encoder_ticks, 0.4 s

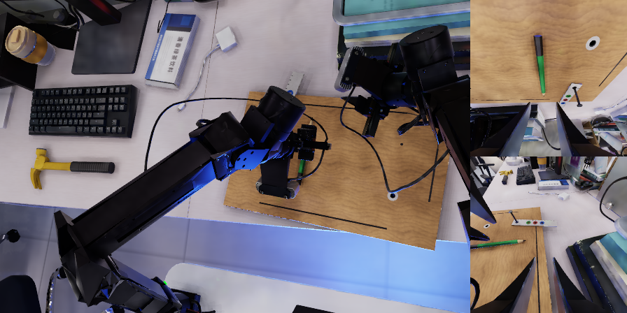R joints 18 124 82 -3 -47 -37, 449 -11 73, 20 84 -50, 97 -23 0, 27. L joints -37 107 82 -46 -13 151, 356 78 86, 33 -2 -94, 10 100 1, 40. Camera 156 -177 830, 18 44 -88, 14 -90 -42
2257,3455,2981,2012,1511,1623,27,1627,3265,2981,1524,1904,3762,40

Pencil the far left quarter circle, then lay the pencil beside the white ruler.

2257,3455,2981,2012,1511,1623,28,1625,3269,2983,1531,1906,3762,40
